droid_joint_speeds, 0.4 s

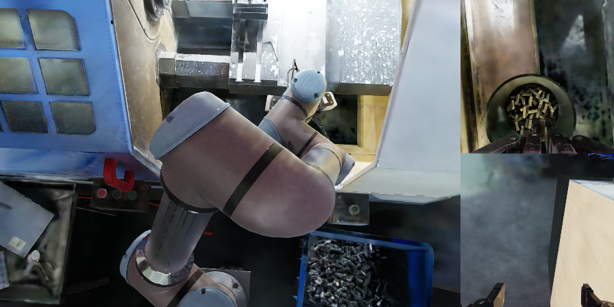R joints 46 -126 110 -95 -70 -41, 376 -438 735, 48 0 -88, -2 100 -1, 87. L joints 55 -57 120 -153 -90 62, 496 199 226, 0 0 -100, 99 -11 0, 7. Camera 146 307 1351, 22 6 -97, 7 -100 -5

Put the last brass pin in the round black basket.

[0.00, 0.00, 0.00, 0.00, 0.00, 0.00, 0.00, -0.13, 0.55, -0.03, -0.52, 0.00, 0.53, 1.00]
